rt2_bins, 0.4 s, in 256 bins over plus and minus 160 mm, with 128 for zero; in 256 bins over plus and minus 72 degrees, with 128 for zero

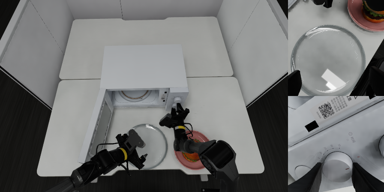R 445 -152 111, 97 -3 -23, 19 -51 84, 40. L 217 53 204, 35 -46 -82, -80 -61 0, 89. Camera 58 17 995, 46 1 -89, -2 -100 -2

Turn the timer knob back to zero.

0 127 128 127 127 128 128 118 128 128 128 128 128 128 25
